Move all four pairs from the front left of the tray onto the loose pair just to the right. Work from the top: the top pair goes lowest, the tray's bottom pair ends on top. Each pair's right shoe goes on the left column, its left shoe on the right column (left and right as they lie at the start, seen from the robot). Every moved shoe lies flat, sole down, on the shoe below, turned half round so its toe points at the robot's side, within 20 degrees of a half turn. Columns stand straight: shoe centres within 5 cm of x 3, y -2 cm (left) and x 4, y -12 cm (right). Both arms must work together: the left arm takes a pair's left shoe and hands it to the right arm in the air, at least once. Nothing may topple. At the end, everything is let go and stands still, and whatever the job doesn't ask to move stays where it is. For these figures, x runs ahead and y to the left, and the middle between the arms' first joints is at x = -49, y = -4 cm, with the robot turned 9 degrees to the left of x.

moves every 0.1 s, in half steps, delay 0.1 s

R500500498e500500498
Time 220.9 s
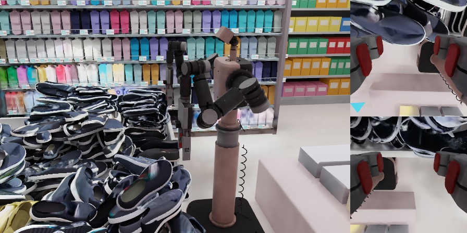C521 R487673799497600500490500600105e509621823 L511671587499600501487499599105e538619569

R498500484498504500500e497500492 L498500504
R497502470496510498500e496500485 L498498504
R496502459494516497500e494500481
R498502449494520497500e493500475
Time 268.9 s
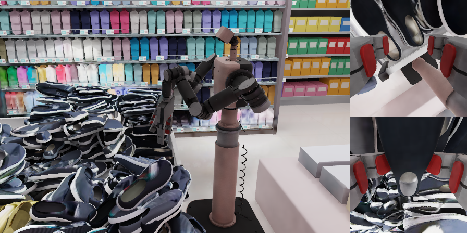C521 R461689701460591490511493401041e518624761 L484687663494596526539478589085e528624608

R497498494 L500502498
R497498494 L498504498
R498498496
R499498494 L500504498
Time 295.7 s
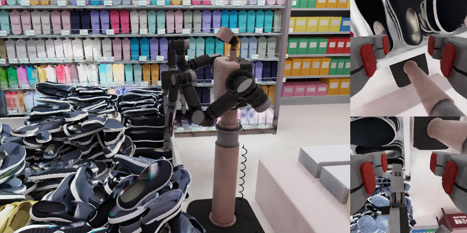C521 R499660699507596474600495508092e510596771 L488694667488596526516476596085e533636610

L491558525501464510500e542562523
L497544530503468510500e540552523
L501528528505478509500e532540518
L504514521506488505500e521524510
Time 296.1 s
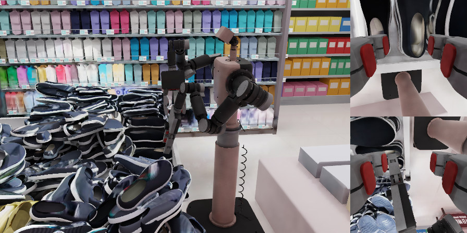C521 R499660700507596474600495508092e510596771 L486705671474594522492476597085e540648614

L503506506e508508503
hold
hold
hold
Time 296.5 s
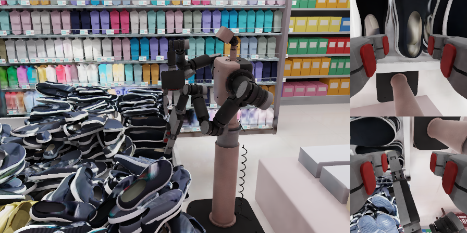C521 R499660700507596474600495508092e510596771 L486706673472593523489474596085e543651615

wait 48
L495510506
L493518509504500500500
L493522507506500501500
L493524505504500498500
L495524508e517514508
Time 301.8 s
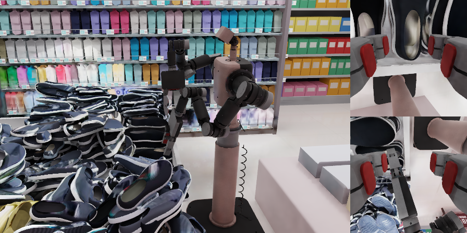C521 R499660700507596474600495508092e510596771 L485709675471592526489470595085e545652614

L493524507502500500500e519516510
L495522509
L495524506
L493524505
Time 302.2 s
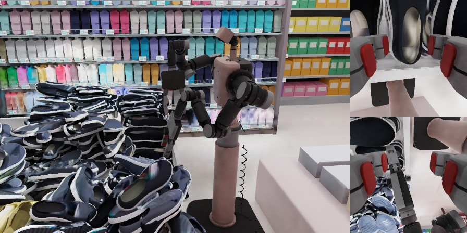C521 R499660700507596474600495508092e510596771 L483714677472592527489469594085e547655615

L493524505
L498512498500500500460
L501502490500500500460e509508505
L500500486500500500460e509508505
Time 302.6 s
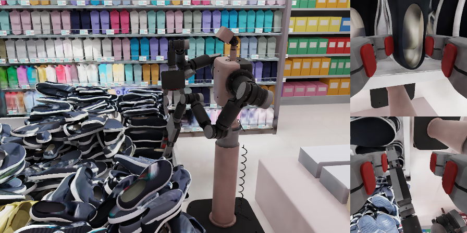C521 R499660700507596474600495508092e510596771 L482718677471592527490469594039e548656614

L500498486500500500468
L500498486500500500471
L499498488500500500472
L499500492500500500472
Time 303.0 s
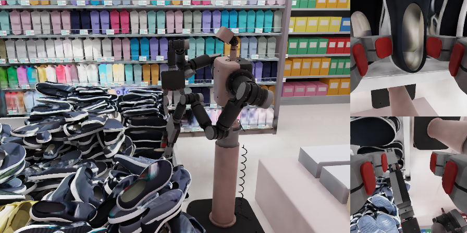C521 R499660700507596474600495508092e510596771 L482717675471592527489469594035e549657614

L498500496
L493478493511498493490
L485456492522496486490
L509436491517500492490
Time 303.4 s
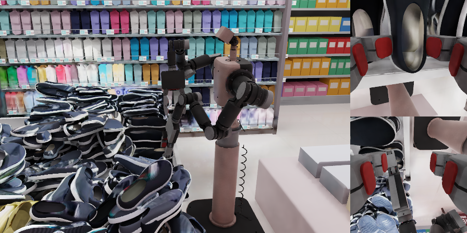C521 R499660700507596474600495508092e510596771 L482715673475591532487464592034e548656612

L540424488510508497490
L535430478504522502490
L521442460497534510490
L509446453495536511490
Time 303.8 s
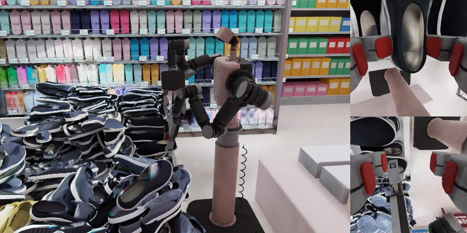C521 R499660700507596474600495508092e510596771 L488700669481590540497459591034e544652609

L503450452495534509490
L501450452497534512490
L499448452499536512490
L503452456499536510490
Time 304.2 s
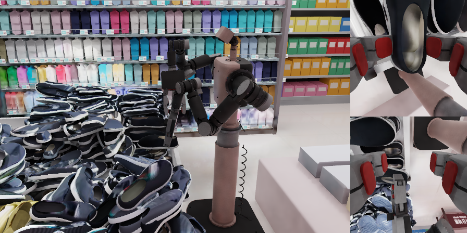C521 R499660700507596474600495508092e510596771 L489688658486589543530463588034e538644600

L503454458499534512490
L506470483499532510490
L507484507499532508490
L510492519499528506490
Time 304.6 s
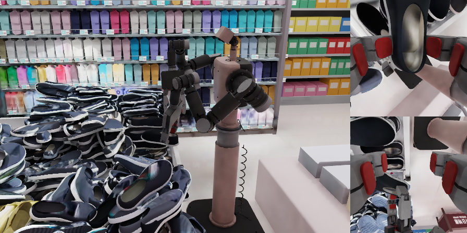C521 R499660700507596474600495508092e510596771 L491681654491589545555467577033e535638594

L509498523502522504490
L509502523502520504490
L509502523500520504490
L509502525500522504490
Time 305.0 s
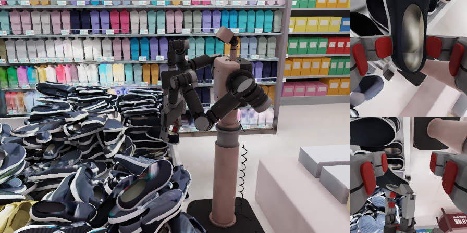C521 R499660700507596474600495508092e510596771 L493681658495588546566468568033e534636595

L507500525500520504490
L509500525502520504490
L509502525502520504490
L509502523502520504490
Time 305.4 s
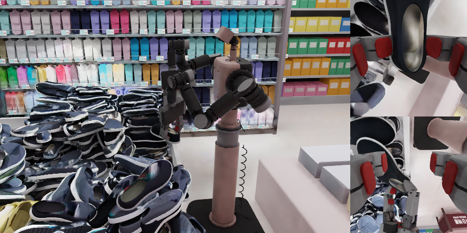C521 R499660700507596474600495508092e510596771 L495682664500588547578470555033e532634597

L509502525502522504490
L509502525502520504490
L509500525502520504490
L509502523502520504490
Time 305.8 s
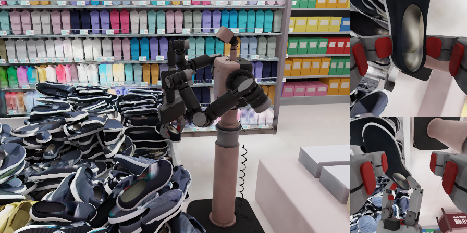C521 R499660700507596474600495508092e510596771 L497682670505588548587472541033e531632599

L507502523502518504490
L504500515500512502490
L505500513500512502490
L506500517502514502490
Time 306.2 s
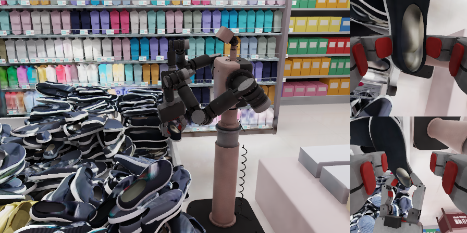C521 R499660700507596474600495508092e510596771 L499682674509587548591474531033e530630602

L506500515502514502490
L504496515502512502490
L505494513502510502490
L505494511502510502490
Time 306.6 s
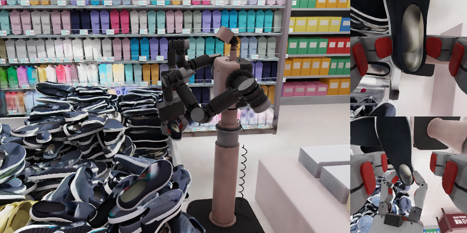C521 R499660700507596474600495508092e510596771 L500682676512587548594475523033e530628603

L503496510502510502490
L501498508500508500490
L508486519502518502490
L513472532506532505490
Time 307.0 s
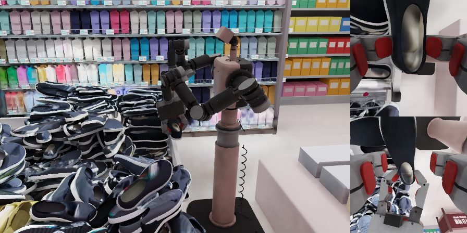C521 R499660700507596474600495508092e510596771 L501680680516587548596476512033e528625605

L506482519504520502490
L500494504
hold
hold
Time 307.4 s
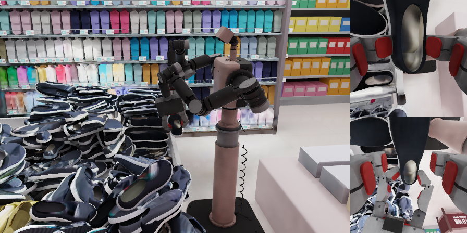C521 R499660700507596474600495508092e509596772 L502678682519586548597477502033e527620608

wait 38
R502510498 L498492502
R505522494498500504500 L498484504500500498490
R502516496 L498490502
R500518498500498504500e492508515 L498490502502502498490
R502524496499498506500e492514515 L500484504502502496490
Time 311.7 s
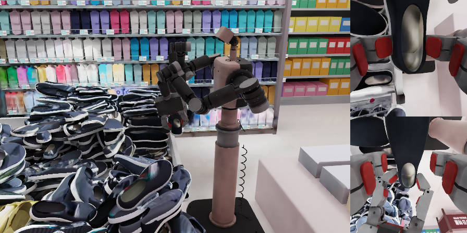C521 R500664699504596474600498508092e508600773 L502676682521585548597476502033e527617609

R502516500 L500490502
R500516498 L500488504
R499524494 L500484504
R500516496500500500460 L500490502
